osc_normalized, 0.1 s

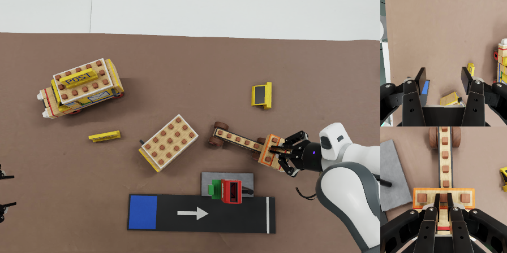R 493 -265 138, 18 49 -85, 93 -37 -2, 13. L 390 410 292, 0 0 -100, 99 17 0, 58. Camera 450 10 878, 15 -2 -99, 0 -100 2

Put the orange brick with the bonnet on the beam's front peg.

[0.000, -0.002, -0.019, 0.000, 0.000, 0.000, 1.00, -0.007, 0.003, 0.004, 0.000, 0.000, 0.000, -0.32]
